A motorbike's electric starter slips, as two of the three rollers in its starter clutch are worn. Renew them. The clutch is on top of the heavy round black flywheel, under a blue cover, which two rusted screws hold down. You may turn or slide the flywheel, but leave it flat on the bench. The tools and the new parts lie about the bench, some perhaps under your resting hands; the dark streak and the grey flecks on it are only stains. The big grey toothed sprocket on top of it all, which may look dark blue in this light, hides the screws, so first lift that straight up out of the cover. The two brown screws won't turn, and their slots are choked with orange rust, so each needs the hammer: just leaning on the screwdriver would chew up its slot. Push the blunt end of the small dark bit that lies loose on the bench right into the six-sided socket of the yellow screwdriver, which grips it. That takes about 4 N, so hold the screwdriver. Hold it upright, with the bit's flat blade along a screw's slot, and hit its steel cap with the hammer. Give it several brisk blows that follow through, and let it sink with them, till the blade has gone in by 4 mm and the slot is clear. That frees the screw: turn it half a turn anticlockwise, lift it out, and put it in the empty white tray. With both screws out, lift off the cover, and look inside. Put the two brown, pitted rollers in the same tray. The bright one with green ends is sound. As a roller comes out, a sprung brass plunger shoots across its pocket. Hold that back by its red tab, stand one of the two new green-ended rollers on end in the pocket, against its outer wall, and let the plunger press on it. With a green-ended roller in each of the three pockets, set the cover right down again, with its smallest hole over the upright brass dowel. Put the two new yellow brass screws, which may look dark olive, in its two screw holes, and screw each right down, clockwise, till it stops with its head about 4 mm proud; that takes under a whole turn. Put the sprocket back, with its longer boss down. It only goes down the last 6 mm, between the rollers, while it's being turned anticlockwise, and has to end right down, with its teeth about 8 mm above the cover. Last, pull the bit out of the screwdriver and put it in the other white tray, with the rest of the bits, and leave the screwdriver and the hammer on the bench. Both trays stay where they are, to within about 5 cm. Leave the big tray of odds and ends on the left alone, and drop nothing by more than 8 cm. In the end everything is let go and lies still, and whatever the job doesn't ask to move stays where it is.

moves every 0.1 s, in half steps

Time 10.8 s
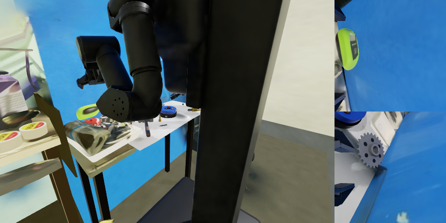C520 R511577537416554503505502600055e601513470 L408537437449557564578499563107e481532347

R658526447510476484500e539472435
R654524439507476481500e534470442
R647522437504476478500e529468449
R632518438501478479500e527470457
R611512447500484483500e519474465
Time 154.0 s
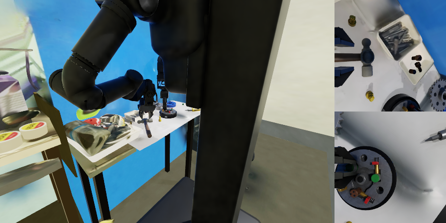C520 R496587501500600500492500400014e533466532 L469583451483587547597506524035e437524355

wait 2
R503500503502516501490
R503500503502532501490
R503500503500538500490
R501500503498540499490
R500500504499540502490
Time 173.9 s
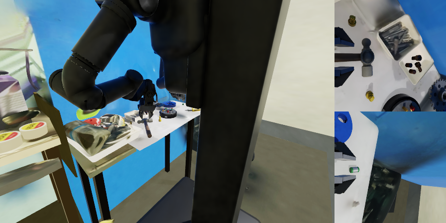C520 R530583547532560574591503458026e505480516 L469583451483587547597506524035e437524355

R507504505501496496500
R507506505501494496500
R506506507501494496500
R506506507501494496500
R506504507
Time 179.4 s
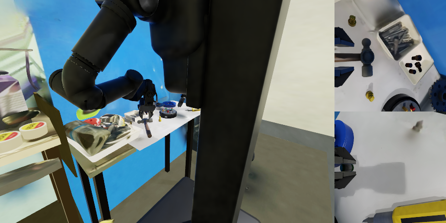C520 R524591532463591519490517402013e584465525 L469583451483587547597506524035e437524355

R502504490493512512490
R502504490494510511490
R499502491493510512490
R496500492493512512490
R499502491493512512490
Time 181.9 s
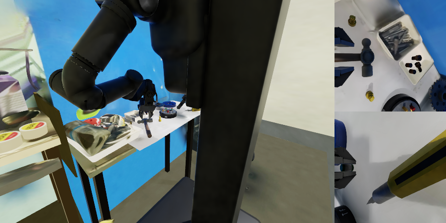C520 R522594527445582518468500405013e585470524 L469583451483587547597506524035e437524355

R503506499
R500502500
hold
hold
R500500500498500499514
R500500500498500499511
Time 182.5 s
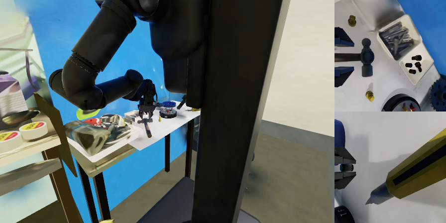C520 R522594527446582518469500405018e585470524 L469583451483587547597506524035e437524355

R500500500500500500509
hold
hold
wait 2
R500500500497500486500
R500500500491500473500
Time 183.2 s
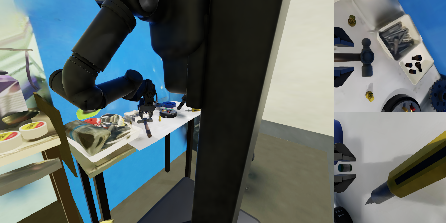C520 R523595527452586516468500405023e583469525 L469583451483587547597506524035e437524355

R496496500490498471500
R493496502491498471500
R490496503491498471500
R489494502490498471500
R492496505490498469500
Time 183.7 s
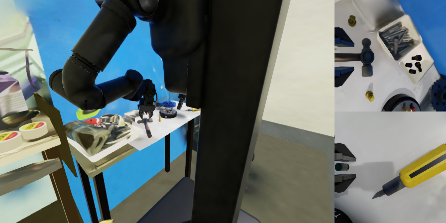C520 R523595526476597507468499405023e574465529 L469583451483587547597506524035e437524355

R492496505492498469500
R492496505491498471500
R494498504491498471500
R497500503495498483500
hold
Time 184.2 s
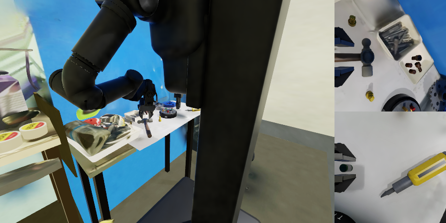C520 R521594527499600500469500405023e555463533 L469583451483587547597506524035e437524355

R505502498
hold
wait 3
R504500500
R507500498
R504500500500500500477
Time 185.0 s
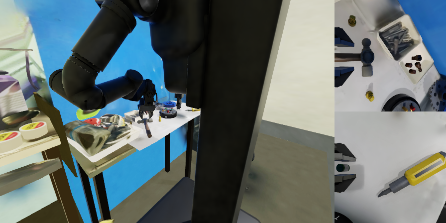C520 R523594527500600500469500405018e556463533 L469583451483587547597506524035e437524355

R500500500500502500477
R500500500500500500486
R499500502500500500487
R497498501500500500487
R497474501
R497450501
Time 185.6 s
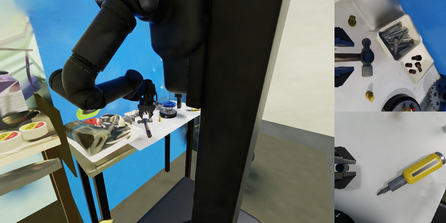C520 R523591526501600499469500405014e557461533 L469583451483587547597506524035e437524355

R495436502
R495436502
R495462502
R494486504
hold
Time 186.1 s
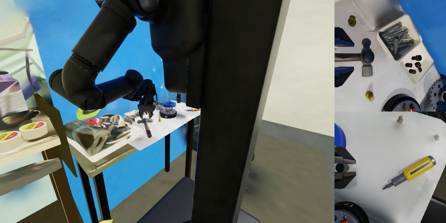C520 R523582527500600500469500405014e562456532 L469583451483587547597506524035e437524355

hold
hold
R484498490502496501490e487500501
R445496458504484500490e444500507
R399494410504468500490e390504509
R380494358501458503490e357514501
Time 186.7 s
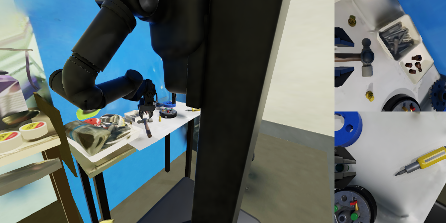C520 R509581515500600503482503402014e550456533 L469583451483587547597506524035e437524355

R393496320496458500490e351526488
R428496320492464499490e372532478
R460498372494474500490e416526480
R487500442496488500490e466512489
R495500483
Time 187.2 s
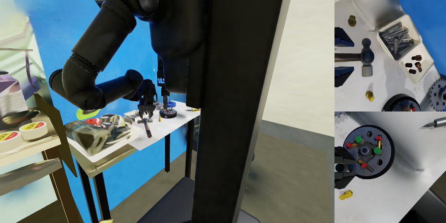C520 R497580486500600500504500400014e526461530 L469583451483587547597506524035e437524355

hold
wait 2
R500504500
R499508502
R501510503
R502510501
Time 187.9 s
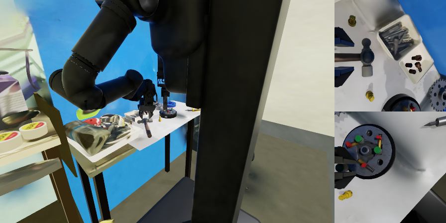C520 R496581486500600500504500400014e526462530 L469583451483587547597506524035e437524355

R502510501
R502512501500502500490
R502510501
R502510501
R499510502
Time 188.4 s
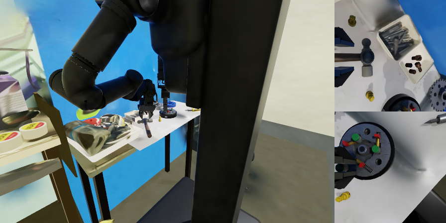C520 R497583486500600500503500400014e526463530 L469583451483587547597506524035e437524355

R500510500
R502510501
R502512501
R502508501
R501504498
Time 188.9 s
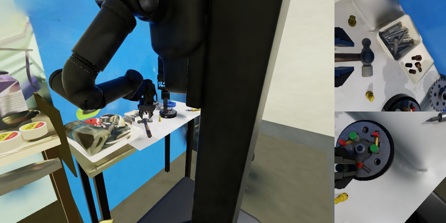C520 R497585486500600500503500400014e525465529 L469583451483587547597506524035e437524355

hold
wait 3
R501500503500516500490
R503500503500532500490
R504500501500538500490
R505500498500536500490
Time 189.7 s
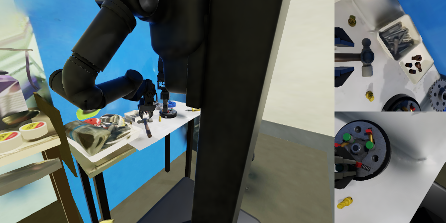C520 R497586487500600501482500402014e530467531 L469583451483587547597506524035e437524355

R505500498498536499490
R507500498498538499490
R507500498500538500490
R508500496498536499490
R508500496498536499490
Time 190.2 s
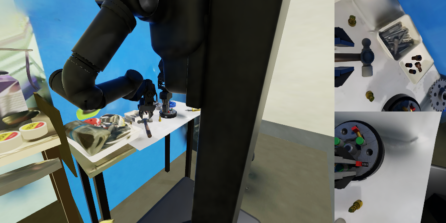C520 R498586487500600501450500413014e538470532 L469583451483587547597506524035e437524355

R505500498500536500490
R508500496498536499490
R508500496498536499490
R507500498498538499490
R508500496498538499490
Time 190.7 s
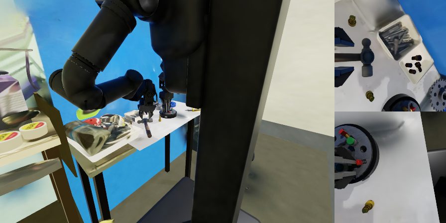C520 R498586488500600501424500435014e545474532 L469583451483587547597506524035e437524355

R508500496497536501490
R507500494497536501490
R508500496498536499490
R508500496498536499490
R506500496498520499490
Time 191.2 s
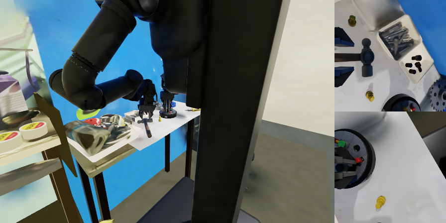C520 R499586488499600500408500461014e551478531 L469583451483587547597506524035e437524355

R505500493
R501500496
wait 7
R501498498500508500490
R500500496500516500490
R500504496500516500490
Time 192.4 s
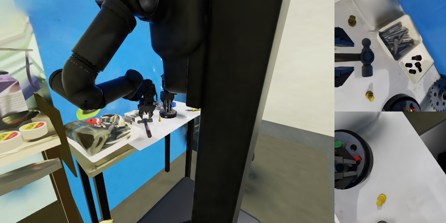C520 R499586487500600500405500469014e552479531 L469583451483587547597506524035e437524355

R501508496500512500490
R501506498500510500490
R497506497500510500490
R493504495500512500490
R495502496500508500490
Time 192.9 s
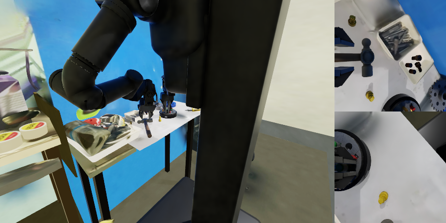C520 R499587487500600500402500479014e551482530 L469583451483587547597506524035e437524355

hold
hold
hold
R498500499500516500490
R496500500500532500490
R497500497500522500514
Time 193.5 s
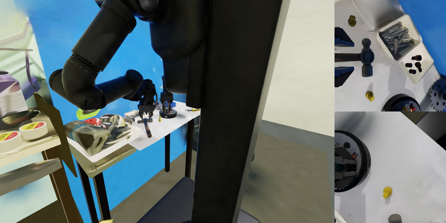C520 R498587487500600500400500492014e552484530 L469583451483587547597506524035e437524355

R497500497
hold
R500500500500500500494
R502500501500500500491
R502500501500500500494
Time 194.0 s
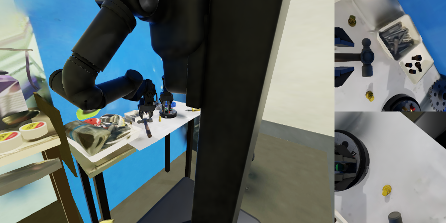C520 R498587486500600500400500494019e552484530 L469583451483587547597506524035e437524355

hold
hold
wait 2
R499490502500504500500
R499478502500508500500
R497438501500506500540
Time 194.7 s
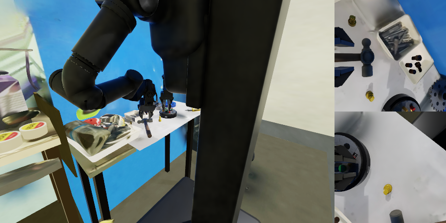C520 R499584486501600500400501497023e553483530 L469583451483587547597506524035e437524355

R497402501500502500540
R490386505501500503535
R490386505500500504516
R490432503500500504507
R492478504
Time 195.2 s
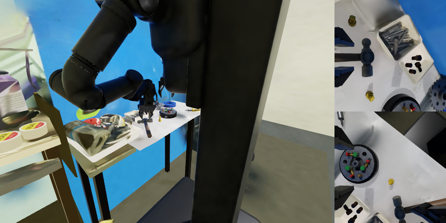C520 R498562486500600499400500497063e559473532 L469583451483587547597506524035e437524355

R497498503
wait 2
R496502505e497500501
R493508514502498501500e497498501
R484518526503494503500e497496501
R479526539505492504500e496496500
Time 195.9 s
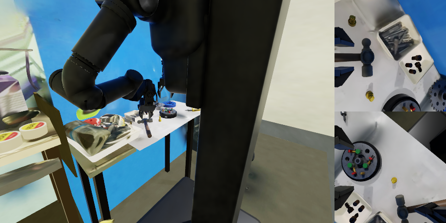C520 R497564489499600500400499495063e559473532 L469583451483587547597506524035e437524355

R477534551508490503500e496496500
R477540564508488503500e495494502
R479542573506488502500e495492502
R482542583506488502500e497490503
R488542589506486502500e495490502
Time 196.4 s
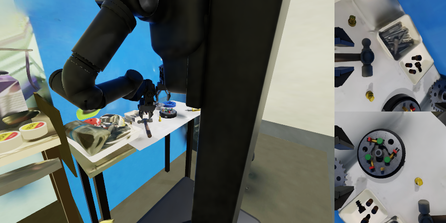C520 R491574504496600504401496484063e558471532 L469583451483587547597506524035e437524355

R495542594504486500500e495490502
R505536598504488500500e495492502
R511530598503488499500e495490502
R521524595501488496500e495490502
R525518594500490496500e495490502
